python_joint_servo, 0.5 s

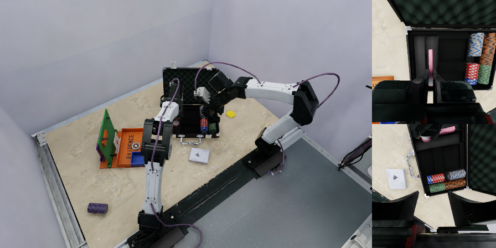R joints 22 72 54 -39 -10 -21, 267 -183 140, 43 35 -83, 70 -71 7, 85. L joints -45 127 102 -27 -5 -7, 401 -72 77, 50 -37 -79, -58 -81 1, 9. Camera -248 336 980, 50 -36 -78, -58 -82 1
right.servo_j([0.383, 1.249, 0.934, -0.682, -0.167, -0.374])
right.gripper.move(0.085)
left.servo_j([-0.778, 2.219, 1.788, -0.473, -0.085, -0.121])
left.gripper.move(0.009)

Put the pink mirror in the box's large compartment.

right.servo_j([0.400, 1.362, 0.982, -0.697, -0.145, -0.424])
left.servo_j([-0.689, 1.938, 1.421, -0.339, -0.105, -0.013])
left.gripper.move(0.000)
